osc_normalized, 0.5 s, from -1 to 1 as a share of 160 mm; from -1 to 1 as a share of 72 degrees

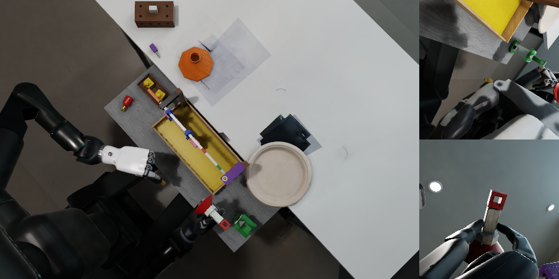R 375 -166 204, 28 12 95, 95 -15 -27, 17, tips -10 89 177, -15 128 188, -23 87 125, -40 84 125, -57 84 116. L 291 21 99, 10 -76 -65, 56 -50 67, 27, tips 21 95 169, 22 148 174, 26 104 118, 46 107 114, 62 108 107. Camera 437 -63 1102, 6 8 -100, 80 -61 0

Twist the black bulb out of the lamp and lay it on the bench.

[0.000, 0.000, 0.000, 0.000, 0.000, 0.000, 1.00, 0.000, 0.000, 0.000, 0.000, 0.000, 0.000, 0.000, 0.000, 0.000, 0.000, 0.000, 0.000, 0.000, 0.000, 0.000, 0.048, 0.079, -0.119, 0.164, -0.158, 0.002, 1.00, 0.000, 0.000, 0.000, 0.000, 0.000, 0.000, 0.000, 0.000, 0.000, 0.000, 0.000, 0.000, 0.000, 0.000, 0.000]
